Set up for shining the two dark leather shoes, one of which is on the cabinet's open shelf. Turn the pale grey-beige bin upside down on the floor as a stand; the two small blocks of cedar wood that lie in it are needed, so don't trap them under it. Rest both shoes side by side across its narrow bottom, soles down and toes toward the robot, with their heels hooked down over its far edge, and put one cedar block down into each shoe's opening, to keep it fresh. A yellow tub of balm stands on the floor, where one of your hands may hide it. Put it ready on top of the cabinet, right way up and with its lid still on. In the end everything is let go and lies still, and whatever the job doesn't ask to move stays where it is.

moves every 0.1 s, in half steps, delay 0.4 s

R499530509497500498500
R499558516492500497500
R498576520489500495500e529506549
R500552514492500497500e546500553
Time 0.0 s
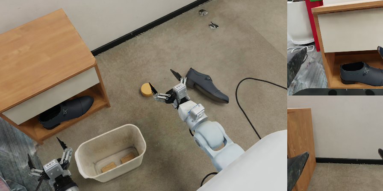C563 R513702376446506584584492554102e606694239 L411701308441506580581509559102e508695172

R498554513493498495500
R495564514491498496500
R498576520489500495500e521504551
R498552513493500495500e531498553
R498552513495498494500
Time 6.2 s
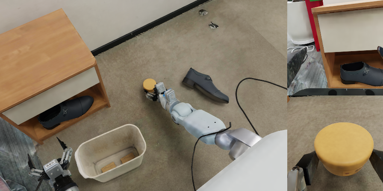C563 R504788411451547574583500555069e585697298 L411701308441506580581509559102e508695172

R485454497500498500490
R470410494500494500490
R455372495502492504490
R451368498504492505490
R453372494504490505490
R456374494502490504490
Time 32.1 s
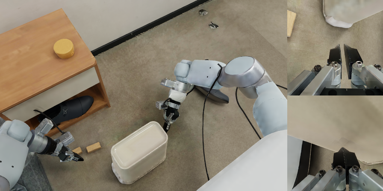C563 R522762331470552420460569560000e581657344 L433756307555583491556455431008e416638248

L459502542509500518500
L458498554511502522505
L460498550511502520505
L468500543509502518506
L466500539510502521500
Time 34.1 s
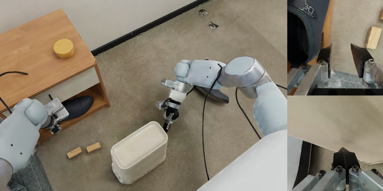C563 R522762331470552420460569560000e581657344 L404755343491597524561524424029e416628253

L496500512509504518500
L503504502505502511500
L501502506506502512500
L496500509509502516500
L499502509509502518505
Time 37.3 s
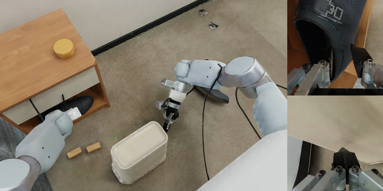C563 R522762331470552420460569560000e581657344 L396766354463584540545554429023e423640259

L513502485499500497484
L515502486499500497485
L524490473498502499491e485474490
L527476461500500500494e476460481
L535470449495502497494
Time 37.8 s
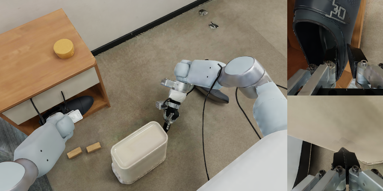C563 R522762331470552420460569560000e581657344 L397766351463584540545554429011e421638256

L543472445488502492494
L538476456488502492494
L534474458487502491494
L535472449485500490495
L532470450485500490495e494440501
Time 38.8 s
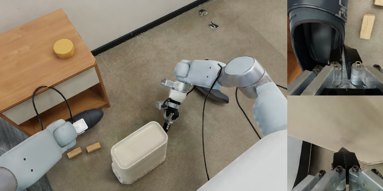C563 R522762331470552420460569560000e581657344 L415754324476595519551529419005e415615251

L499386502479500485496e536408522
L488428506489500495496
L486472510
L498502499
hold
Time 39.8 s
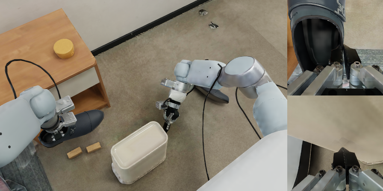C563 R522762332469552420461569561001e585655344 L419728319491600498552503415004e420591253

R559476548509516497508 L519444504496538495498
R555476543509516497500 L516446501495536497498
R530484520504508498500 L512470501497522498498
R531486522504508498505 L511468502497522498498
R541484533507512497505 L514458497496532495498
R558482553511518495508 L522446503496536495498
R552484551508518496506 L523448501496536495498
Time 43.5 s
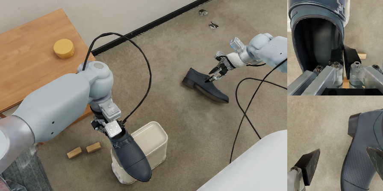C563 R580760408447585505548525584074e624637338 L467716317501598479419488443008e429596266

R509502508508516496506 L499472502
R507502507507516497508 L499450504
R507502505507514497506 L499444504
R504502501504508498500 L499460504
R501502498503506499506 L499468502
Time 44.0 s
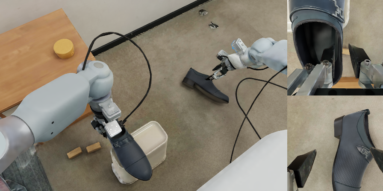C563 R582761412452586518560517578086e629634335 L467712317501598478419488443023e429594265

R502500501503506499505 L499470497
R504500501503504499500 L499468502
R504500501501504498500 L500474500
R504500501 L500480500
R504500501501504498500 L500484500e510478500
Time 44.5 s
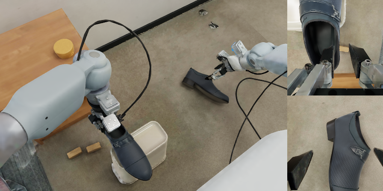C563 R583761413454585525566514574094e632632333 L467702318501598479419488443023e429589263

R503498502 L500484500e512476501
R503500499503502499500 L497484501
L498486499
R503500499500502500500 L498490499
L500496500
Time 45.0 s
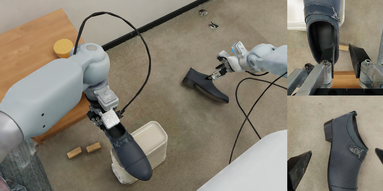C563 R583761414456585527568512573095e633632333 L467698318501598479419488443023e430585262

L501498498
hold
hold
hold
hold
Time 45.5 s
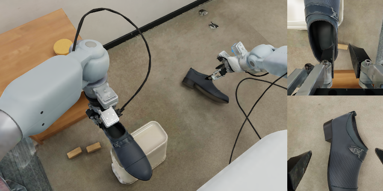C563 R583761414456585528568512572095e632633333 L467696318501598479419488443023e430583262

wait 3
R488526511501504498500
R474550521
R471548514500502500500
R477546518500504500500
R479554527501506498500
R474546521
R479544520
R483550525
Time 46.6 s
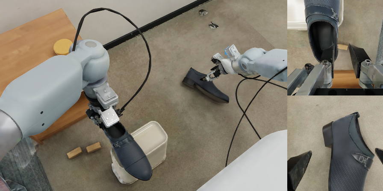C563 R578771418457585530571511569095e624641336 L467696318501598479419488443023e430583262

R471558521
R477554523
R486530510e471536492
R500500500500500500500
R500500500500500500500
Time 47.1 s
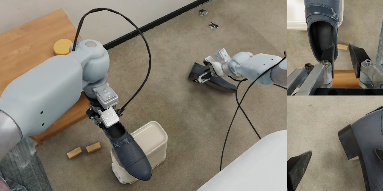C563 R570783422457585530571512569095e615649338 L467696318501598479419488443023e430583262

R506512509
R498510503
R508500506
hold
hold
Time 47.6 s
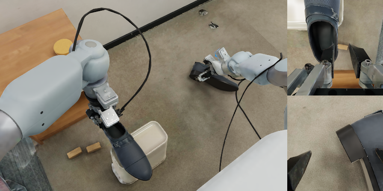C563 R572782424458585532572510569095e613652338 L467696318501598479419488443023e430583262

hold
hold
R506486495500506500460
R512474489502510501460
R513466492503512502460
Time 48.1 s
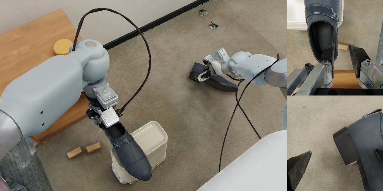C563 R573782425458585532572510568095e614651338 L467696318501598479419488443023e430583262

R504470491502512504460
R503474499501512503478
R508478506501514503491
R508480513503514502511
R513484514502512501511
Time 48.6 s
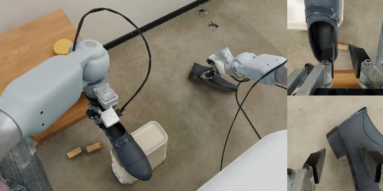C563 R578777424462584538579509561037e620646337 L467696318501598479419488443023e430583262

R512486511502512501519
R514486512502514501513
R510488510503514502519
R509492508502514501513
R510492507502514501519
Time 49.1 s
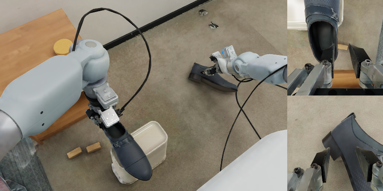C563 R581772427465583543585509552045e625643335 L467696318501598479419488443023e430583262

R509490508502514501513
R509492508502512501519
R504492508503512502513
R507492507503514502520
R507494505502514501514
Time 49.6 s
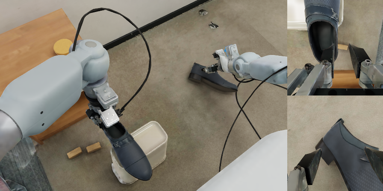C563 R584770429470582549591509541073e627641334 L467696318501598479419488443023e430583262

R502496504502508501509
hold
hold
hold
hold
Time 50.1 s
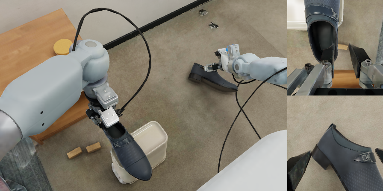C563 R585768431474581553595509531097e627642334 L467696318501598479419488443023e430583262

R488524511500496500500
R476550520500490500500
R476550517498490499500
R490548525
R489550534501498498500
R481558531
R489556534
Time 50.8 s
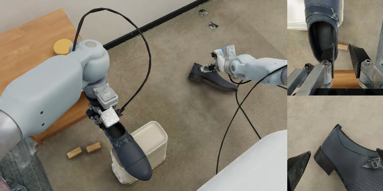C563 R581776434471581552593510536097e618650335 L467696318501598479419488443023e430583262

R494530520
R487510501
R486492471497488498489
R484480453496476499489
R487478442496470499481
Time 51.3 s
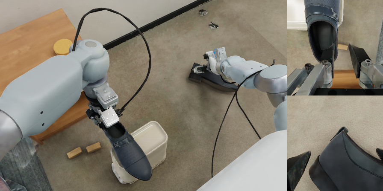C563 R575786440471580552592509537098e607659337 L467696318501598479419488443023e430583262

R484480438496468499487
R484486435496466499478e543472491
R485492434494464498483e536478491
R487498435494466498475
R491500443494466498483
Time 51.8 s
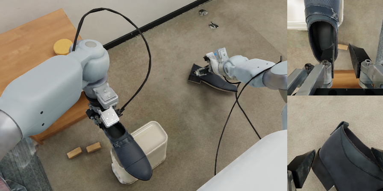C563 R575781430463582544583508555076e614653337 L467696318501598479419488443023e430583262

R492504448494466498475
R501508457494468498483
R502516462494468498475
R498524467497466498483
R501516488498480499483
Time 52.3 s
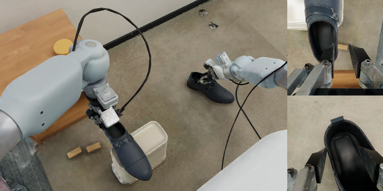C563 R572781414453584526562511578041e617650337 L467696318501598479419488443023e430583262

R509508501499496497491
R509504504499500497490
R503504502500500500493
R503504502500500500487
R502504501500498500491
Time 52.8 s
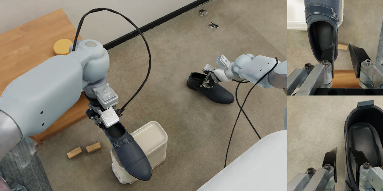C563 R572784409450585515548512587014e613653337 L467696318501598479419488443023e430583262

R500486500
R500470500
R494426501
R486394500
R476378496
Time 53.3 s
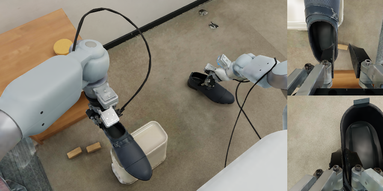C563 R573783409450585515547513587005e617649337 L467696318501598479419488443023e430583262

R469380488e568430472
R471380490e563442466
R471376497
R476424500
R482470502
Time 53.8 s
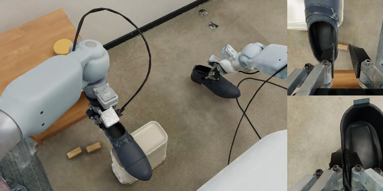C563 R573758408451586514548512587005e629634335 L467696318501598479419488443023e430583262

R492498497
hold
hold
hold
hold
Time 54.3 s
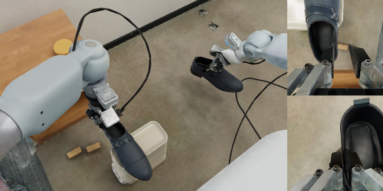C563 R570746408450585515547513587005e637627330 L467696318501598479419488443023e430583261

hold
R479484485498504499496 L471502500500496500500
R461468468497506498496 L441504498502490501500
R440456456497506501496 L421504499501486503500
R456468469 L451504500501492503500
R458470466497502501496 L453504501502492501505
R459466464497506498496 L441504498502490501505e489494480
R444454459497506501496 L422506497502486501500e487494476
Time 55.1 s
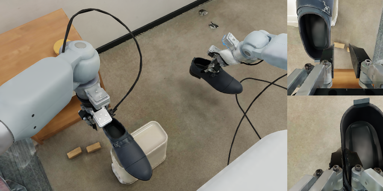C563 R565742404453587516551513585005e639625329 L458696318501598479422488438023e427583258

R456468469 L450502499502490501500
R460470470499502502496 L450504502502490501500
R459466464498506499496 L441506501502490501500
R443456456497506501496 L423510498501486503500
R457468468 L450508499502492501500
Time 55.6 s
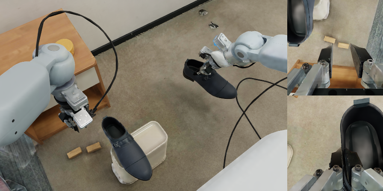C563 R554734395454587516555514583005e642622326 L444697317502598480428488432027e424583254

R463470469498502499496 L456518501502492501500
R462466467497506498496 L448530501502490501500e496512502
R443456456497506501496 L433538498501486503500e493518503
R460468470 L452524499501490503500
R459470467500502500496 L467534502502492501505
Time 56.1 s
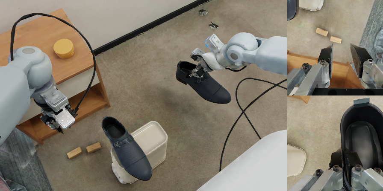C563 R545726387457589516560515578005e642621325 L430700317503598482434488425027e421586251

R456466465498506499496 L469550503502490501505
R443458453497504501496 L462564498499488502500
R459472467 L474544499500492500500
R461474468498502499496 L486542503502492501500
R457470463497506498496 L489550505502488501500
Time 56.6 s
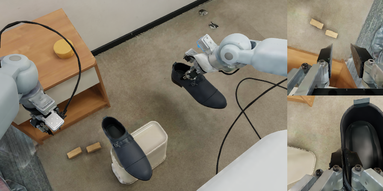C563 R536719379459589518565516574005e642619326 L420708317503599483441488420031e419590251

R443460453497504501496 L490564500501488503500
R461472468 L493544500501492503500e492538502
R458476469498502499496 L499540502500492500500e491538499
R453478463497506498496e466488532 L500544507503488499500
R436470451497504501496e458486536 L498556503502488501500
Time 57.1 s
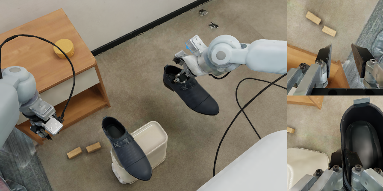C563 R524711370460590517569517571005e637617331 L415722317503599484450488415031e418599253

R461480468 L499538502500494500500
R459488467500502500496 L499534502500492500506
R452492460498506499496 L497538505502490501506
R438488445497504498496 L502548501502488501500
R458490466 L502534501501492503500
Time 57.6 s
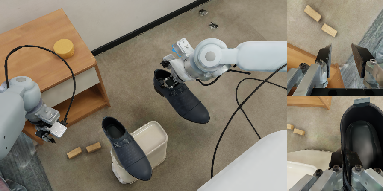C563 R515706362462591517571517568005e630616336 L415731318504599485456489411031e417606254

R458496469500502500496 L500530500501492503500
R453502463498508499496 L501534506502490501500e499532502
R439502444496506499496 L501544503500488500500e498540499
R460502463 L500530500500492500500
R462504467498502499496 L499526502502492501500
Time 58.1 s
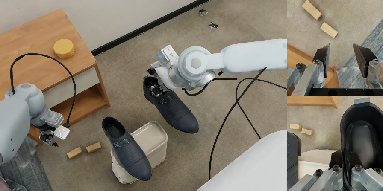C563 R504704354465592518576516563005e619616343 L415740319504599487464489407037e418612256

R454508461497506498496 L498528506503490502500
R439506448496506499496 L499538502502488501500
R461504468 L502526501500492500500
R477520477e468530507 L501530503502488501505
R486538481498502499496e473542503 L500540507503484502505
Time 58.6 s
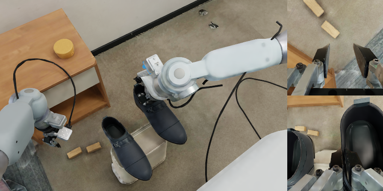C563 R491705342467593517579517559005e605618350 L414749319504599489474490404037e418619256

R493548478 L503548502502482501505
R501544488 L503544502502480501500
R506532492 L499540504503480502500
R505522486 L499538504503480502500
R504516488 L502536504502482501500
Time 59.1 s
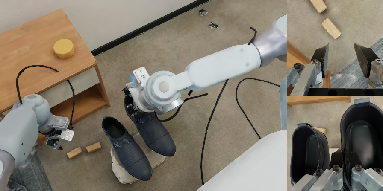C563 R486711336467593517580518557005e596622352 L414757319504599490485491402041e419624257

R504516483 L502534504502482501500
R504514488 L501532506503480502505e503532492
R500512493 L501530503503480502505e501530491
R498508496500500500514 L502526501503480502506
R499506497500500500505e498512499 L501524503503480502500
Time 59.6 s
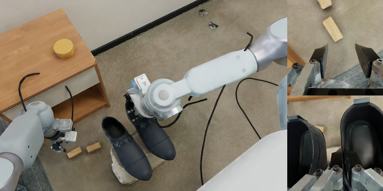C563 R487717335468593517580517557005e595625352 L413766320503600493503493400042e420631257

R499504497500500500516e501512498 L501524503502482501500
R502504497498500499511 L502524501502482501500
R504488498498500499510 L502522504503480502500
R507474497 L502520504503480502500
R506452499 L502518501503480502505
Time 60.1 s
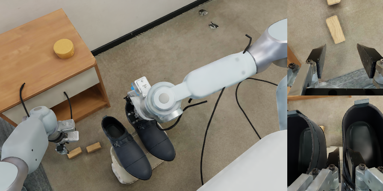C563 R487718334467593517580518557013e595626352 L413772320502600495521495402048e421637256

R506442495 L500516500502482501505
R502458497 L502510501501490498500
R501466498 L501506503502492501500
R505468496e508500498 L501504503502492501500
R503464499e508498498 L504506501501494498500
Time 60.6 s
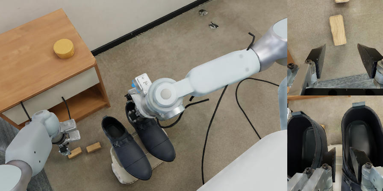C563 R488709334468593517580518557023e597624352 L413777320501600498538497408052e422641255

R502474497 L502506501502494501500
R502478497 L499504502
R501482498 L504504501501498498500
R501484498 L503504499501496498500
R503486499
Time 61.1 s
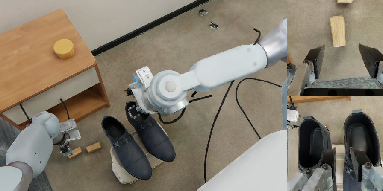C563 R489702333468593516580518557023e598622352 L413778321500600499543499410053e422642255

R503488499 L500502500
R503494499 L503508502502490501500
L503512502502482501500
L503510499500488500500
hold
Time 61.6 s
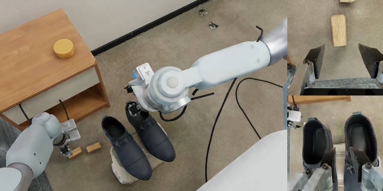C563 R489698333468593517580518557023e599620352 L413778321500600499546500411053e422643254

hold
hold
hold
hold
hold
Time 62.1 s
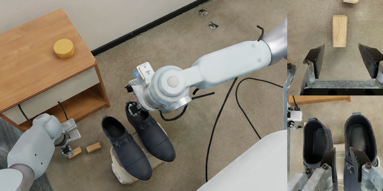C563 R489698333468593517580518557023e599620351 L413780321500600500552500415053e423646255

hold
L500530500500502500500
L501560503500504500500
L499558497
L492548494
L487548498
L494544498
L493530495
L489512498501500503467
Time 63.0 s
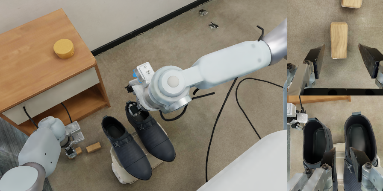C563 R490698333468593516580518557023e599620351 L414790322500600500551500414053e428652257

L494504498501500503467
L497500498500502500476
L497500498500502500491
L495500497499500502490
L495500497499500502490
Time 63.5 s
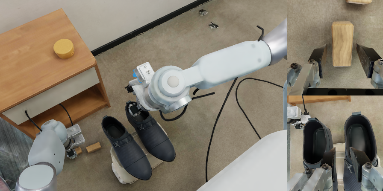C563 R490698333468593516580518557023e599620351 L414796322500600500551500414030e434658259

L497452498
L497404498
L489374505e418412450
L499376502e432422448
L511428502
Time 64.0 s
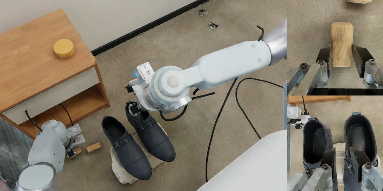C563 R490698333468593516580518557023e599620351 L414795320499600499551499414030e430655257

L510472510
L509500501
hold
hold
R521492515500504500506 L514474497501512498490
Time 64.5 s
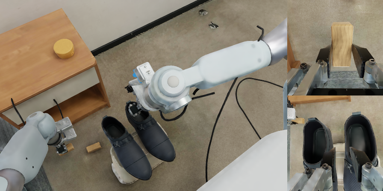C563 R490698333468593516580518557023e600620351 L411773320499600500550500414030e417640249

R544482531500506500506 L524446497499524497490
R545480533502506501505 L525438503499524497490
R540486530502506501507 L527438504501526498490
R543494530500508500506 L529436496501528498490
R538496529500508500500 L526440498499524497490
R535498527501506503506 L528438502499526497490
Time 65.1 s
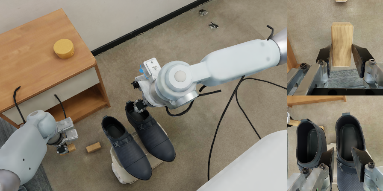C563 R497696338469593518582517554029e607619349 L414765320501600500540499408030e415635248

R538500526501506503506 L526434498500528500490
R536502525 L523440499501524498490e488470482
R531504522500506500507 L527440499499526497490e490474483
R535504524500508500506 L530436499499528497490
R530504520500506500500 L528438505501524498490
